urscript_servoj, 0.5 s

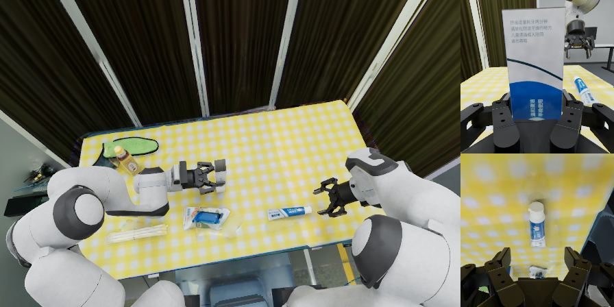R joints 6 2 -38 -147 38 119 -15, 349 -339 121, -1 63 -78, -100 0 1, 70. L joints 44 41 -41 -129 -73 117 113, 488 34 121, 7 -99 -9, -100 -7 -1, 54. Camera 64 15 1110, 47 -3 -88, -7 -100 -1
servoj([0.1070, 0.0271, -0.6555, -2.5719, 0.6702, 2.0771, -0.2561]) # right
rq_move(44) # right
servoj([0.7665, 0.7235, -0.7153, -2.2559, -1.2775, 2.0414, 1.9806]) # left
rq_move(92) # left

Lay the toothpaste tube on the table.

servoj([0.1073, 0.0320, -0.6545, -2.5734, 0.6732, 2.0799, -0.2605]) # right
rq_move(43) # right
servoj([0.7785, 0.7072, -0.7021, -2.2640, -1.2616, 2.0294, 1.9662]) # left
rq_move(0) # left
